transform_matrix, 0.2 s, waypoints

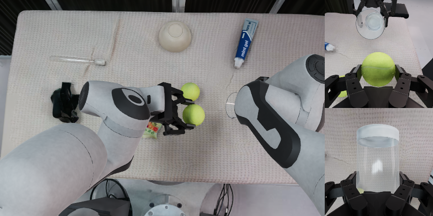R 437 -200 148, -4 16 -99, -99 -14 2, 71. L 385 -19 171, 12 -78 -62, -98 -18 3, 58. Camera 177 28 1090, 23 4 -97, 15 -99 0
right matrix: 0.130 -0.990 -0.045 0.437 -0.978 -0.136 0.159 -0.200 -0.164 0.023 -0.986 0.148; gripper: 0.071
left matrix: 0.137 -0.983 0.121 0.385 -0.602 -0.180 -0.778 -0.019 0.787 0.034 -0.616 0.171; gripper: 0.058

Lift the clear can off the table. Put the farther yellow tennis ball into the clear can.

right matrix: 0.116 -0.993 -0.012 0.435 -0.992 -0.117 0.041 -0.209 -0.042 0.007 -0.999 0.152; gripper: 0.031
left matrix: 0.083 -0.990 0.117 0.404 -0.467 -0.143 -0.873 -0.059 0.880 0.018 -0.474 0.188; gripper: 0.018
